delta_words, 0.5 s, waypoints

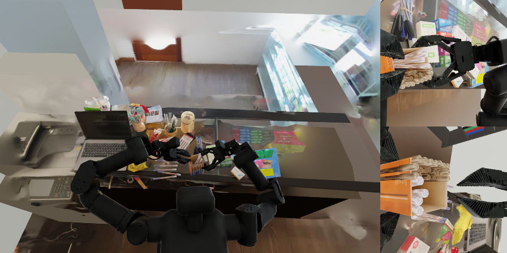R 76 1121 503, -83 52 -20, -22 2 97, 72. L 13 1036 497, 75 65 9, 8 4 -100, 18. Camera 1206, 1 82 57, 100 -2 0

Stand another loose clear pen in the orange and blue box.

R right 0 close 8 L left 20 up 28 near 5 cw 6 tipleft 22 open 1
